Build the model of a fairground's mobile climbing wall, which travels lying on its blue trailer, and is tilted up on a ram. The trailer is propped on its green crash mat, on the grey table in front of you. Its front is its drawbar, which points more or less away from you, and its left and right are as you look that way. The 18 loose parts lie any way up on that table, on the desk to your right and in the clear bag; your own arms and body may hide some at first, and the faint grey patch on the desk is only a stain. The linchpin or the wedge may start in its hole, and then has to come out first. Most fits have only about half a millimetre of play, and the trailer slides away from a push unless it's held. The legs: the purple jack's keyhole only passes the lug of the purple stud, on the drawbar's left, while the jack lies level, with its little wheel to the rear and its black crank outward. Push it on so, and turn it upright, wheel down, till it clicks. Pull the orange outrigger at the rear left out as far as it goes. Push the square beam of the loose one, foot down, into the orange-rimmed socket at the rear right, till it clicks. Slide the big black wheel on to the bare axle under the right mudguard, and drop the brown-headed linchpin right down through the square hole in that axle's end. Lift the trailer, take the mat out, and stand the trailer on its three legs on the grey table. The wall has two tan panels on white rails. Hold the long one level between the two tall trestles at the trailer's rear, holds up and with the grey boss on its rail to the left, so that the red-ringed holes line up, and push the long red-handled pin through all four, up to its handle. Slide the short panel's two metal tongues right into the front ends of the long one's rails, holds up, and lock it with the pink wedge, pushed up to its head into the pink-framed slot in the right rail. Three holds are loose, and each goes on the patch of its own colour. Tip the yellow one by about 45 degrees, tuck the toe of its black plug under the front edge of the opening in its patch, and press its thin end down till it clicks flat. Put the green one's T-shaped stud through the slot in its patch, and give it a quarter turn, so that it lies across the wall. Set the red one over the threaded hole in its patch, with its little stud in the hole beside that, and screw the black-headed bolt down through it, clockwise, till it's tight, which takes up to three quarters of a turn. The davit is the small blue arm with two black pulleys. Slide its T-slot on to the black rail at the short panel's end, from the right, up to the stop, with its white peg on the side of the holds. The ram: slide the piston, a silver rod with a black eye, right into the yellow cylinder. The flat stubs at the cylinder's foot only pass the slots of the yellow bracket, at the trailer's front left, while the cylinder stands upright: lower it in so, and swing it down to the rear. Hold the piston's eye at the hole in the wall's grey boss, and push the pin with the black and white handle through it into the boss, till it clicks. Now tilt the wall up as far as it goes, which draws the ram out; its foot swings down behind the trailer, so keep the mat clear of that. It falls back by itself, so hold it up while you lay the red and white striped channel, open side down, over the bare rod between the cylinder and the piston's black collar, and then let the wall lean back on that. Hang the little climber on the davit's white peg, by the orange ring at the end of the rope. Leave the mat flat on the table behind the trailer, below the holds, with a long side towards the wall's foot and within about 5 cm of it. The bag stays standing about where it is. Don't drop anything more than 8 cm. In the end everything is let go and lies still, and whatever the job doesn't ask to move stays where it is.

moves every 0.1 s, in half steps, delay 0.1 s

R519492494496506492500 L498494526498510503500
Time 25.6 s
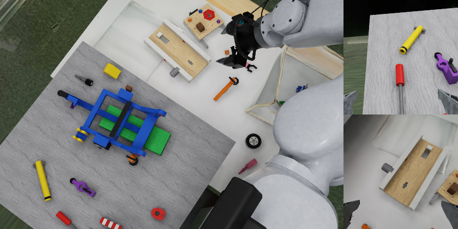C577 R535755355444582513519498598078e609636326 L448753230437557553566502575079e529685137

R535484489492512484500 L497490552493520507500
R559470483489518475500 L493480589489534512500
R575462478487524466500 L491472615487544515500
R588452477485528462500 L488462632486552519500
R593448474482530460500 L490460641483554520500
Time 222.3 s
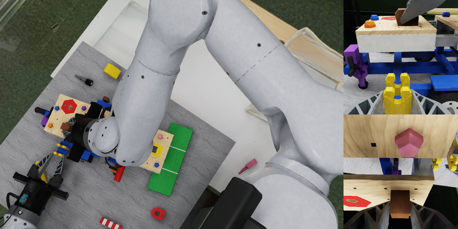C577 R438745298434571524466500406016e511644327 L431761285533526591594500465026e448690185

R512502497
R510500497
R510500497
R510500497
R510500497
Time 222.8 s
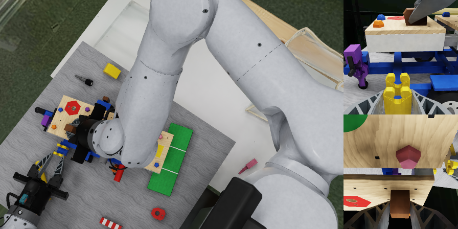C577 R440745297434571524466500406016e512644327 L431761285533526591594500465026e448690185

R507500497
R506500499
R506500499
R506502499
R506502499
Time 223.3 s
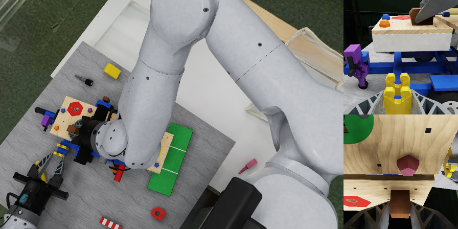C577 R441745297434571524466500406016e512644327 L431761285533526591594500465026e448690185

R507500497
R507500497
R506500499
R506502499
R507502497
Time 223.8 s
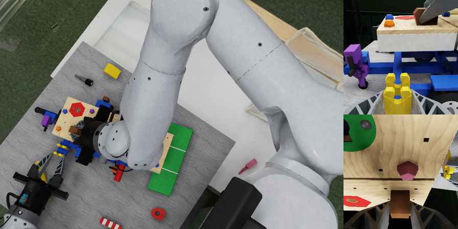C577 R443745296434571524466500406016e512644327 L431761285533526591594500465026e448690185

R508500499
R507502497
R504502498
R504502498
R504502498
R504502498
R504502498
R504504498
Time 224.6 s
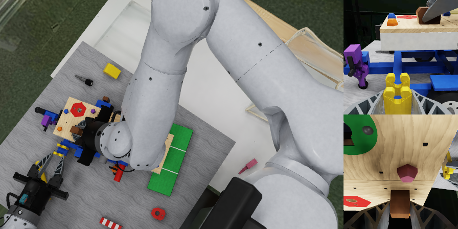C577 R443745296433570525466500406016e512644328 L431761285533526591594500465026e448690185

R504504498
R504502498
R504502498
R503504500
R503504500
R503502500
R503504500
R503504500500500500514 L500500500500500500514
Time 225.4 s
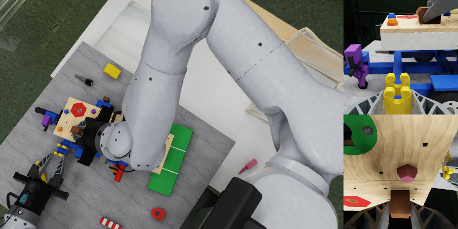C577 R444745296433570525465500406016e512644328 L431761285533526591594500465026e448690185

R503504500500500500512 L500500500500500500512
R503502500500500500509 L500500500500500500510
hold
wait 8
R510490497 L497498490
R520480492 L494496481
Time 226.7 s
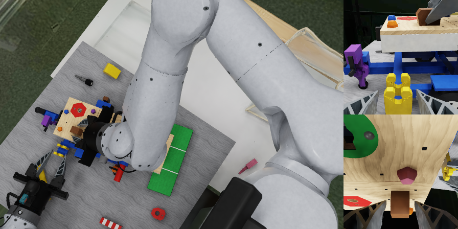C577 R445745296434570525465500406026e514643329 L431761284533526591594500465037e448690184

R538468488494502495500 L489492470
R551464488489506492500 L489490465
R566472494473514483500 L488492469
R581484497457522474500 L490494476
R584486504452528475500 L497496488
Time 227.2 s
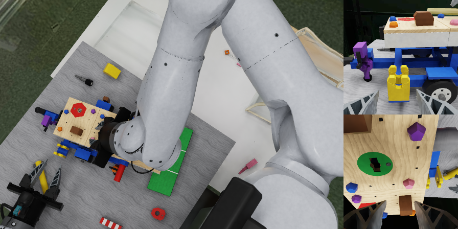C577 R458740293444581518458491409026e522639334 L429759278533526591594500465037e447688180

R581486504452528475500 L501498496
R589492503452530475500
R593492505454534479500
R605500502454542479505
R613506500454548479505
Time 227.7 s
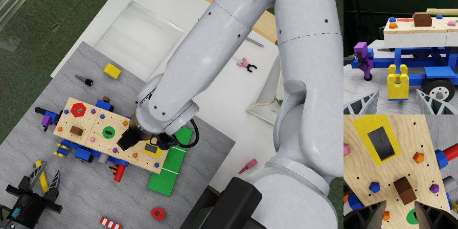C577 R483739292467594491432470434027e552641344 L428759277533526591594500465037e447688179

R617512498455548480500
R618514497457550481500
R617518491460556483500
R621524486465560484500
R624534479467562484500
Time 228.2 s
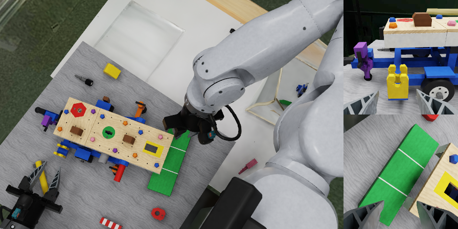C577 R516744290474591468406469487031e595649334 L428759277533526591594500465037e447688179

R625540474472566484500
R622552475478566482505
R616562476481566482505
R603582483488560479500
R594596489494556478500
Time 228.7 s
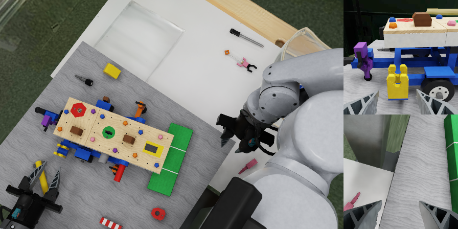C577 R542757286469589468410483539035e623653308 L428759277533526591594500465037e447688179

R580606491499550477500
R570614496504548478500
R554608500505542484500
R549598501503538485500
R533576502504530488500
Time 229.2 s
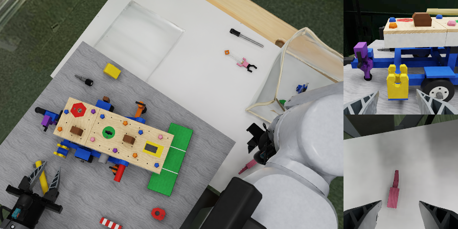C577 R562784284476595481433498574035e626661300 L428759277533526591594500465037e447688179

R520556502503524492500
R505528504502514497500
R499508502
R493500503
R494500501
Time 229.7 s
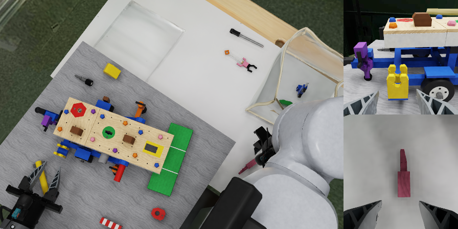C577 R567794285479597486443500582035e626669294 L428759277533526591594500465037e447688179

R494500501
R496500502
R496500502
R496500502
R496500502
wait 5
R498508499
R498518499500498500500
R496530499500496500500
R493538500500494500500
R491540499
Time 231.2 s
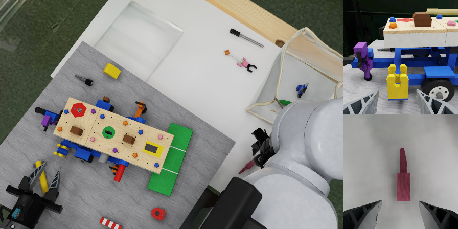C577 R566799284480597485441500581035e625673293 L428759277533526591594500465037e447688179

R491538499500496500500
R493526500
R493516500
R496510499
R497508498
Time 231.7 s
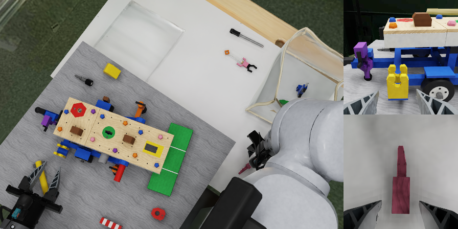C577 R565805284480597485440500580035e622679292 L428759277533526591594500465037e447688179

hold
hold
R501500498500500500465
R501498498500500500465
R501498498500500500479
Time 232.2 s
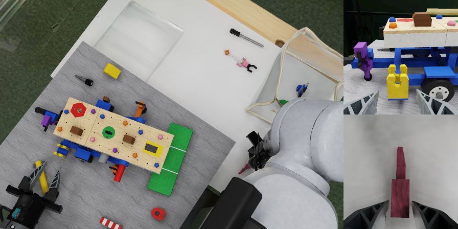C577 R565806284480597485440500580015e622679292 L428759277533526591594500465037e447687178

R500500500500500500486
R499500502500500500486
R499500502500500500486
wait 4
R502484501 L521490498489500505500
R502468501 L544480497480500508500
R499444502500494497490 L576458494470502511500
R495426504501492496490 L597452492461502516500
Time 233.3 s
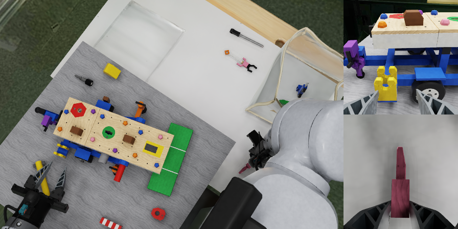C577 R564801284480597485440500580015e622676295 L434757276531538587594500467037e446681172

R475400514503474482490 L609442493461504516500
R460382521504456471490 L608442494462504515500
R434372536507448473490 L584452497471502513500
R432374542509448474490 L564462500480502510500e501492491
R422388557508448479490 L532482501491502506500e502502497
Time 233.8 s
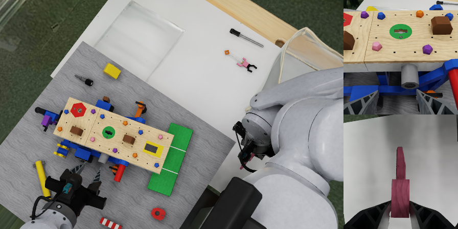C577 R558775287508598484422516561015e615669314 L457747274524569569594501466037e446668160

R413402575510450483490 L512490504
R400418598512454487490
R387426608510454490490e368494587
R375436622510456493490e347454599
R365430642511452491490e331422600
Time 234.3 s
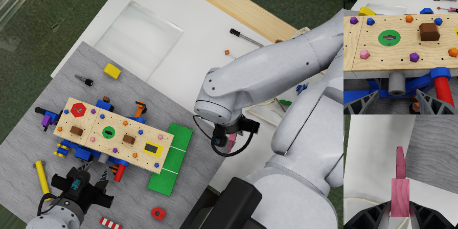C577 R543758299526596491409527531015e595673331 L460745274523570567594502465037e446669159

R339428655512456497490e335424585
R311426662511462505490e337430572
R339432640511472505490e370436554
R383442608513482507490e410446536
R430460566511490505490e452464519
